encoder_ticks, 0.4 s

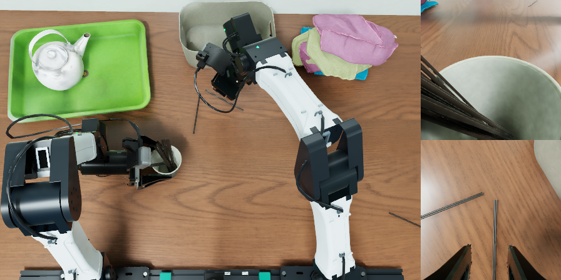R joints 23 132 115 -53 -13 -35, 475 -14 92, 22 34 -91, 86 -51 2, 25. L joints 6 114 48 -37 76 103, 274 118 63, 6 -97 -23, -100 -6 0, 66. Camera 44 39 904, 33 -3 -94, -1 -100 3
2309,3552,3353,1450,1895,1649,25,2112,3351,2595,1631,2918,3222,66

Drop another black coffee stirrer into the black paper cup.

2307,3556,3350,1451,1881,1637,26,2112,3351,2595,1631,2918,3222,65
